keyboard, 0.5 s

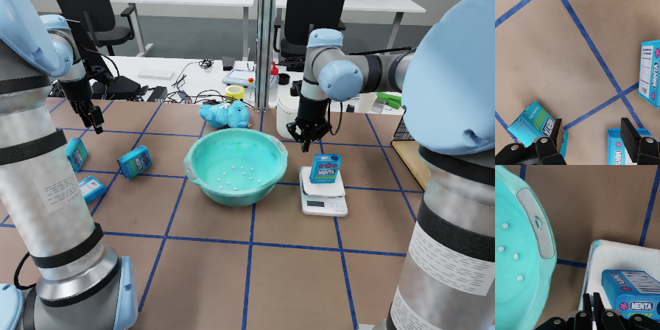R 180 516 654, 1 100 -1, 99 0 12, 7. L -492 519 750, 0 100 0, 80 0 -60, 61. Camera 674, 1 67 74, 100 -1 0

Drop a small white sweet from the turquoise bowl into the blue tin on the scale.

R> d39 f8 s4 e1 x7
